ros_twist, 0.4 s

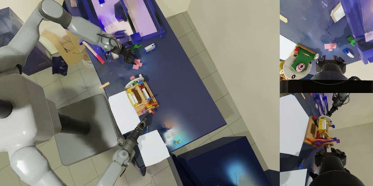R 562 -181 145, 78 60 -21, 25 1 97, 26. L 642 226 84, 51 -31 -80, 59 81 6, 45. Camera 461 -308 1344, 9 23 -97, 93 -36 0

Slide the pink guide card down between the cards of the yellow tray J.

right_twist: {linear: {x: 0.000, y: 0.000, z: 0.000}, angular: {x: 0.00, y: 0.00, z: 0.00}}
right_gripper: {position: 0.026}
left_twist: {linear: {x: 0.010, y: 0.015, z: -0.057}, angular: {x: -0.03, y: 0.09, z: 0.05}}
left_gripper: {position: 0.044}
